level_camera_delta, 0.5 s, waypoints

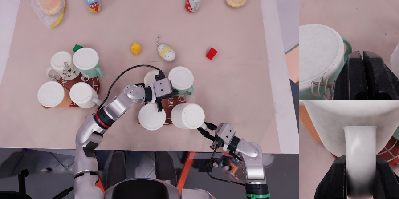R 198 708 91, -76 38 52, 56 0 83, 18. L 110 681 207, 90 40 18, 19 1 -98, 3. Camera 853, 2 97 26, 100 -2 0

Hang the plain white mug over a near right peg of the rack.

R492515505498499497482 L497508502498499502501
